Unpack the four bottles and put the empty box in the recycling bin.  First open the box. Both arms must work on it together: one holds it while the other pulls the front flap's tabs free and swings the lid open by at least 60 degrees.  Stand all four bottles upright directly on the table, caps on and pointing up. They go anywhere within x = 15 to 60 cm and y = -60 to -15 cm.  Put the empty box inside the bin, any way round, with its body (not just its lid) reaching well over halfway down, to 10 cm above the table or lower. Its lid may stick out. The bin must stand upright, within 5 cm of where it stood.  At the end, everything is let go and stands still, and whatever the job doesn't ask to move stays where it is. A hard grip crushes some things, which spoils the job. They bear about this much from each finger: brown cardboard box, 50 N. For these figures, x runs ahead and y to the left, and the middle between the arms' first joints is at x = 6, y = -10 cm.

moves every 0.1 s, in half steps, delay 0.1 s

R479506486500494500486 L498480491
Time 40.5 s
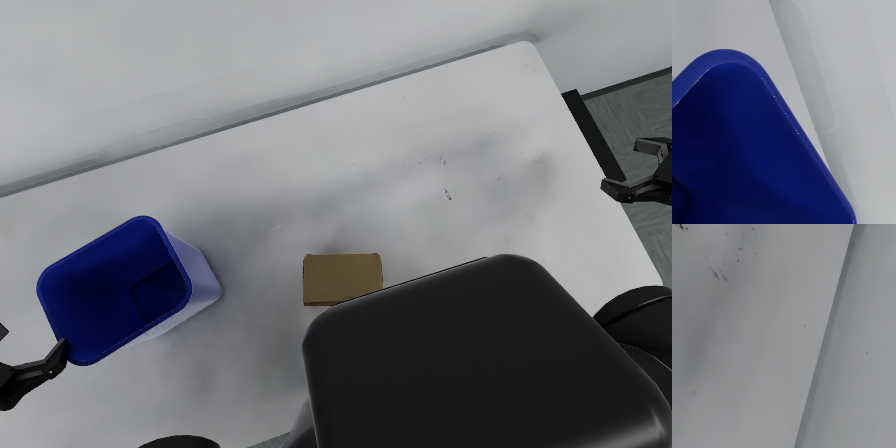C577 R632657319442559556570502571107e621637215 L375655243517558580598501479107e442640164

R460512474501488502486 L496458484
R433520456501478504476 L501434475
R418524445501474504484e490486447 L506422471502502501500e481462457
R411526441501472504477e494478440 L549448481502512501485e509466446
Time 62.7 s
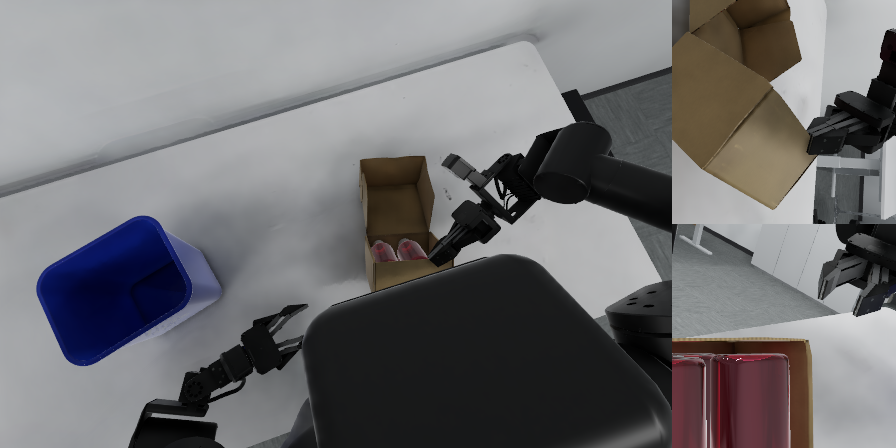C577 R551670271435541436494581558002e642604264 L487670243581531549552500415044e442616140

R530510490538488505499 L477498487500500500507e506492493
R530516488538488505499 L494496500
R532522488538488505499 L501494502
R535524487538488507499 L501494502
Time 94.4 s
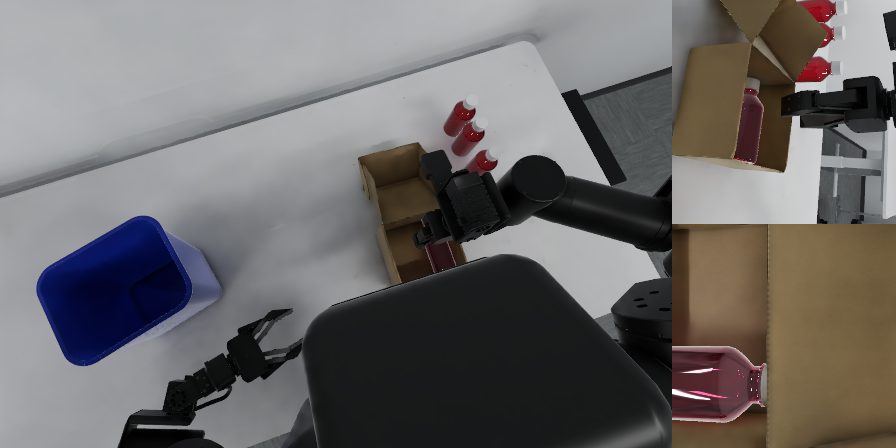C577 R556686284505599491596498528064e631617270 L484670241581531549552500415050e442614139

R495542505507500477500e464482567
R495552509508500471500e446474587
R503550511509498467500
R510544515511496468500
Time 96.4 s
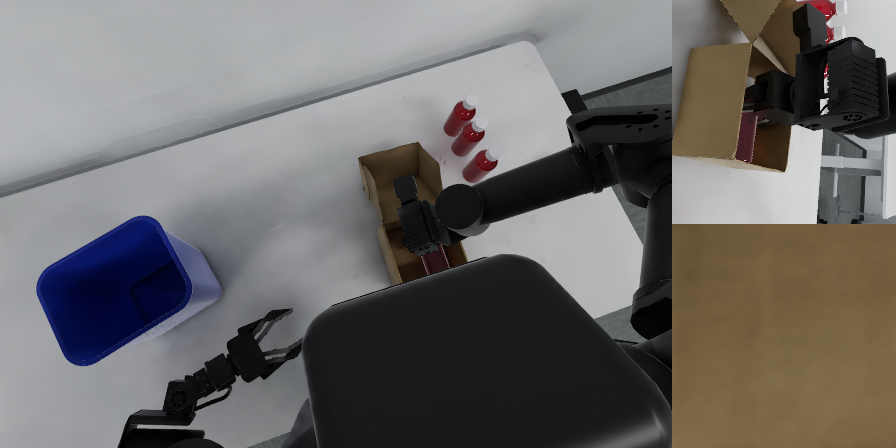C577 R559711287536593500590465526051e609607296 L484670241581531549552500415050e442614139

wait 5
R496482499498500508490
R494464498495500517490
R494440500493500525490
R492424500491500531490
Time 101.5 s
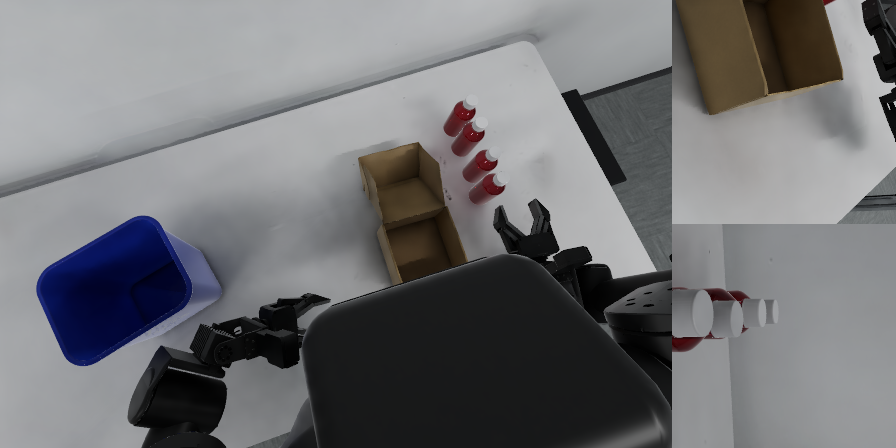C577 R603683304482511598598499518071e640615254 L500676247578561516500525403045e430628159

R510482486e516482480 L557506535520548539500
R504494495e510494478 L560502538521548537500
R505500495 L562502538519548535500
R503502497 L560506538519546537500
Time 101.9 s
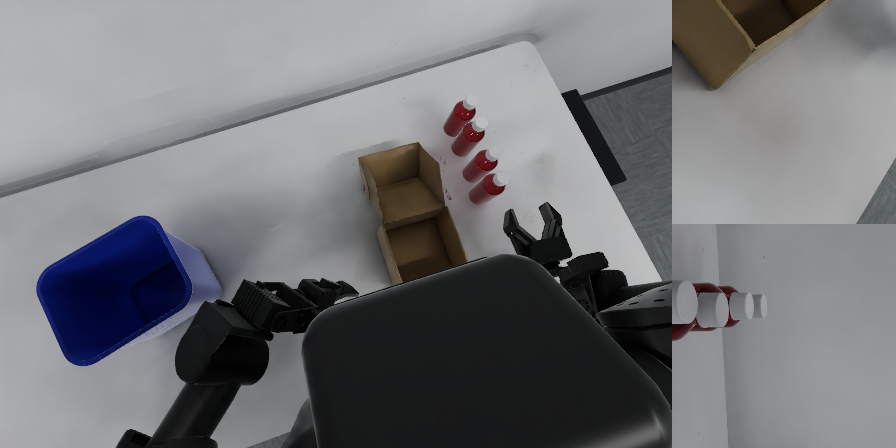C577 R604680302482511598598499518071e643612252 L511679252559581499459529414044e433642181

L562506538519546537494
L562506536519548537494
L562508538519548537494
Re505500483 L560508536519548537500e544502644
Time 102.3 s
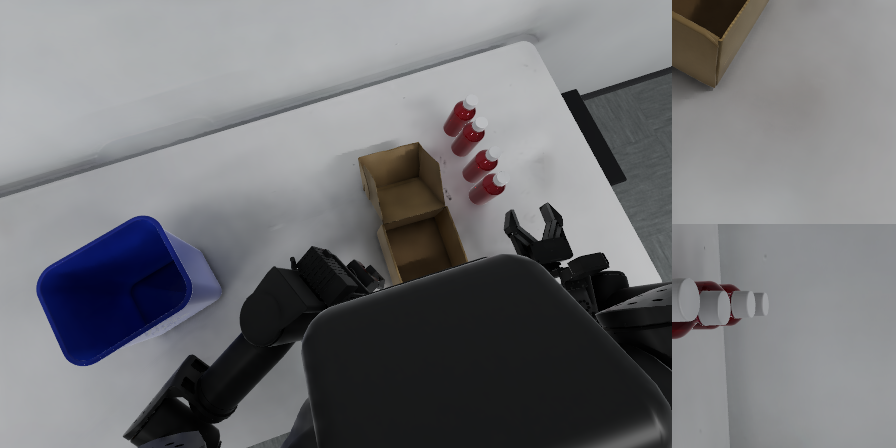C577 R604680302482511598598499518071e643612251 L522682258532594493425521437037e443649206

Re505500481 L559508535518548538500e543486649
R503502497 L553510540520550541500
L545506532516540532500
L528504527514528525500e525446615
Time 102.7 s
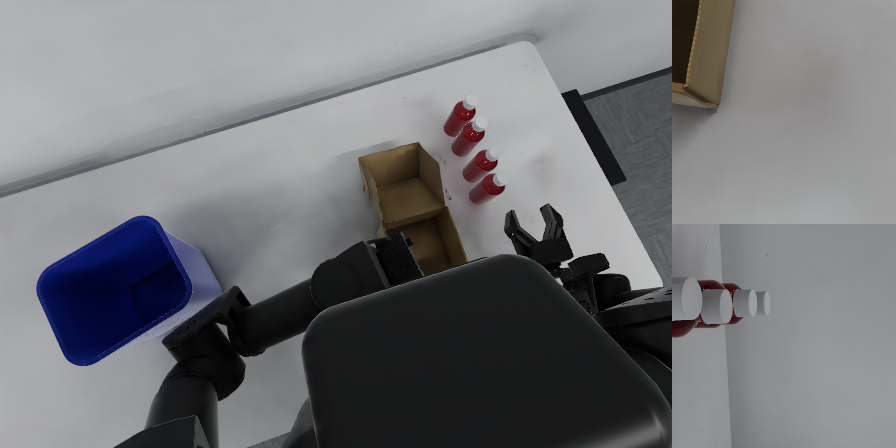C577 R605680302482511598598499518071e644612249 L534684263506600497406505466036e452646232

L512502516506514514500
L504500509503506505500
hold
hold
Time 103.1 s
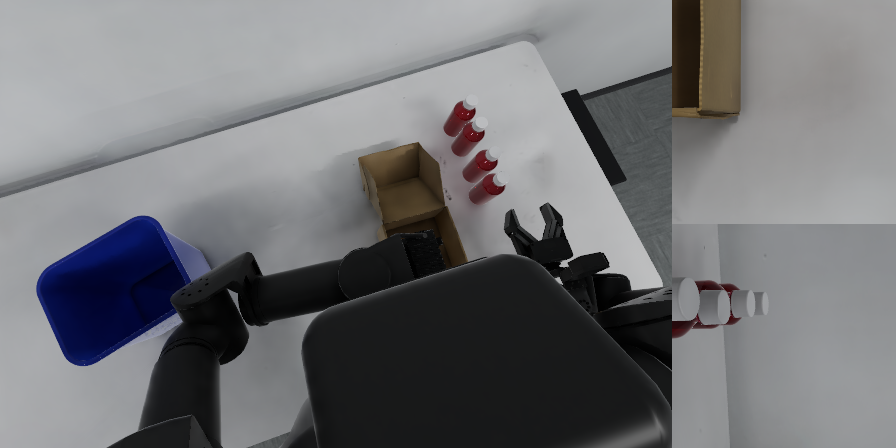C577 R605680302482511598598500518071e644612249 L535685265500600500404500472036e454641243

hold
L502516501
L507532506
L503542503500498500491
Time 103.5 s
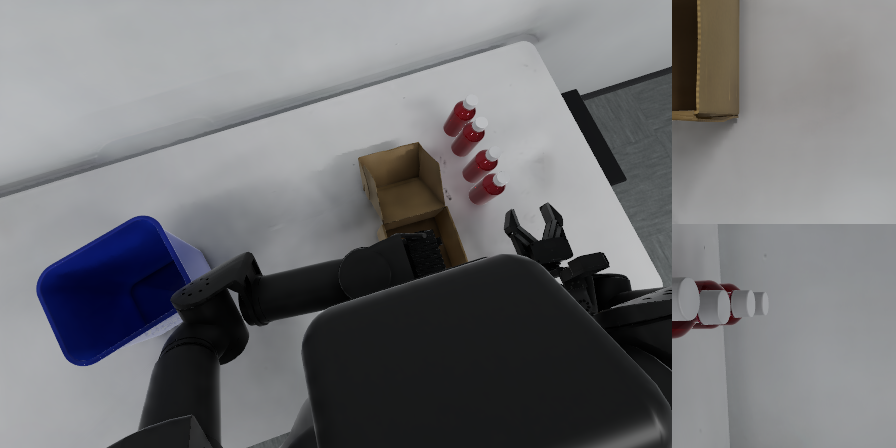C577 R605680302482511598598500518071e644612249 L536688266501600500404501472036e454641243

L500546500500498500491e493486519
L497538497499500502492e491480524
L490528506
L497514503501500502474
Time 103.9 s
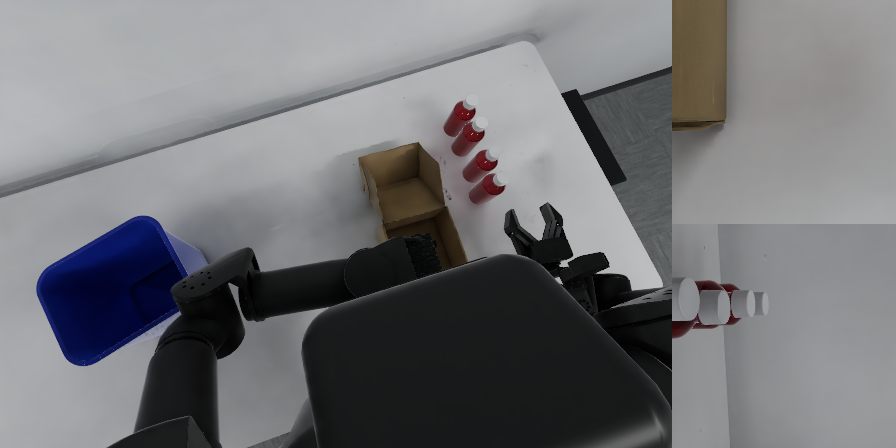C577 R605680302482511598598500518071e644612249 L536695266501600500404501472025e453639245

L498504499500500500475
L500500500500500500487
hold
hold
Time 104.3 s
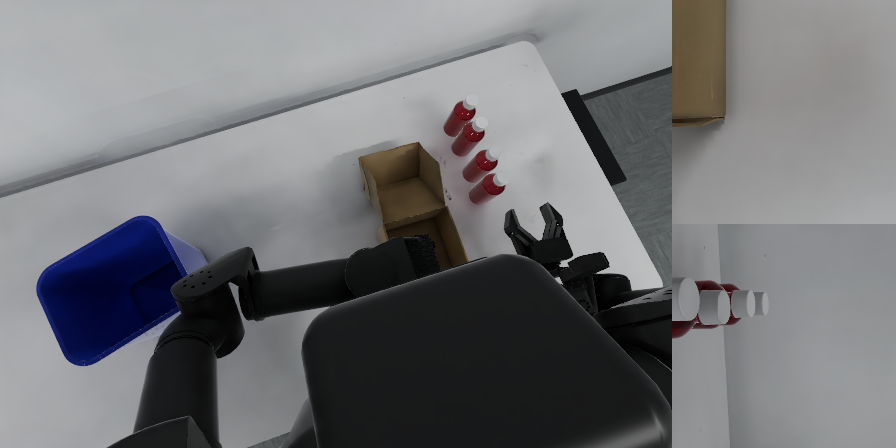C577 R605680302482511598598500518071e644612249 L536696266500600500404500472005e453639245

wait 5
L498478501
L495456503
L480432505
L460418503502498499497e452460530
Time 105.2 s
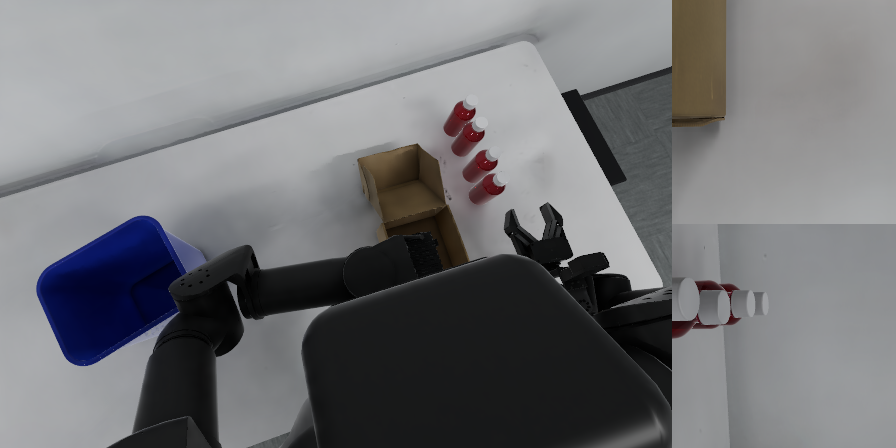C577 R605680302482511598598500518071e644612249 L534688266499600499404499472005e449637246

L425416501502494499497e419448523
L396420500
L386424499502494499497
L388424497502492499497
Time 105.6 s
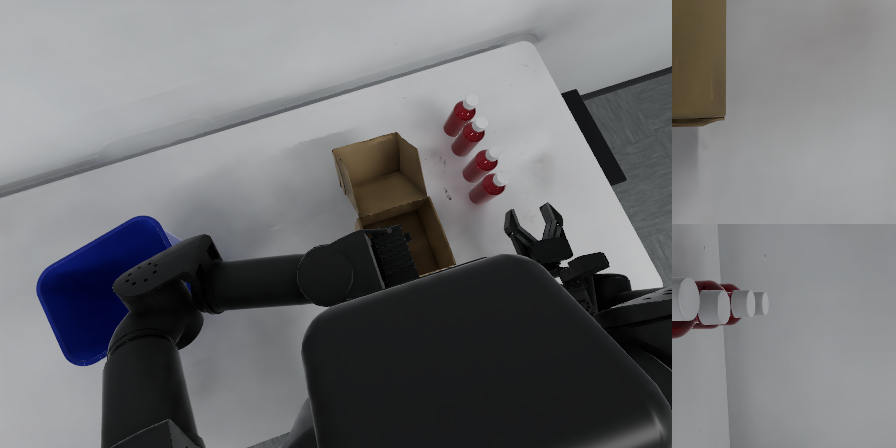C577 R605680302482511598598500518071e644612249 L516672264500600499405500469005e433627247

L387424495502492501497e391424475
L387424495502494501497e391410467
L385420501504494501497
L385420501504492499497
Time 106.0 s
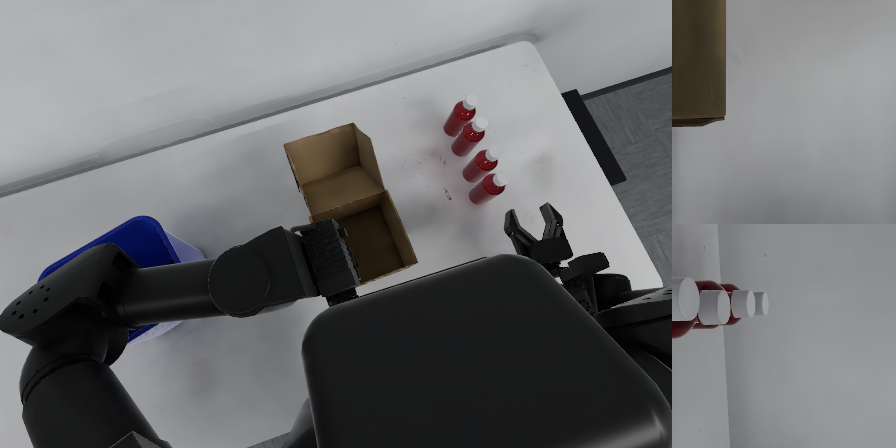C577 R605680302482511598598500518071e644612249 L493657262500600498406499465005e413613238

L386422499504492499497
L384422498506492502497e422394403
L384422498506492502497e435394394
L381420502505490504497
